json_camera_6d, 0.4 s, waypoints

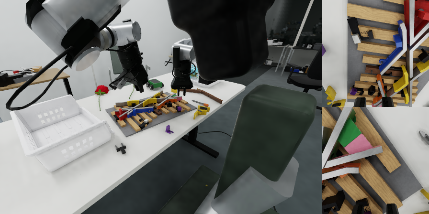R 122 -76 885, 5 80 60, 100 -4 -3, 27. L -98 -87 699, 18 77 62, -71 -34 62, 19. Camera 447, 0 -88 -48
{"right": {"position": [0.122, -0.076, 0.885], "rotation": [-0.004, -0.605, 0.796, 0.999, -0.042, -0.027], "gripper": 0.027}, "left": {"position": [-0.098, -0.087, 0.699], "rotation": [-0.684, 0.546, -0.484, -0.708, -0.337, 0.620], "gripper": 0.019}}

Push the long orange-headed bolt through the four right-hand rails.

{"right": {"position": [0.224, -0.072, 0.897], "rotation": [-0.441, -0.470, 0.765, 0.897, -0.248, 0.365], "gripper": 0.028}, "left": {"position": [-0.098, -0.087, 0.699], "rotation": [-0.683, 0.547, -0.484, -0.709, -0.336, 0.620], "gripper": 0.020}}
